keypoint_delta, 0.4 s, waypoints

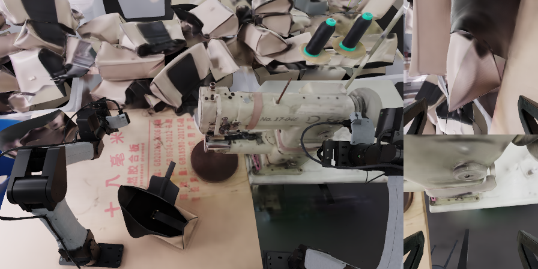R 394 570 259, 3 89 45, 100 0 -5, 98. L -363 776 541, -2 37 93, 14 92 -37, 97. Camera 867, 2 87 48, 100 -3 0

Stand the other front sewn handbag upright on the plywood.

R500500500500499500500499500 L500510534503504497502496501
